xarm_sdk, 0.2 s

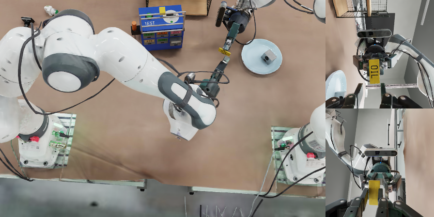R 322 -194 182, -92 38 0, 0 0 -100, 19. L 269 -192 179, 88 -48 0, -1 0 100, 29. Camera -250 19 1061, 34 2 -94, 6 -100 0
right.set_servo_cartesian([322.0, -194.1, 181.8, -89.9, -0.2, 67.4])
right.set_gripper_position(191)
left.set_servo_cartesian([268.8, -192.5, 178.5, 89.8, -0.3, 61.3])
left.set_gripper_position(300)

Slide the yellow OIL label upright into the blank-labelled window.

right.set_servo_cartesian([321.8, -194.4, 182.0, -90.0, 0.1, 67.3])
right.set_gripper_position(1)
left.set_servo_cartesian([270.8, -193.9, 178.9, 89.8, -0.2, 61.7])
left.set_gripper_position(302)
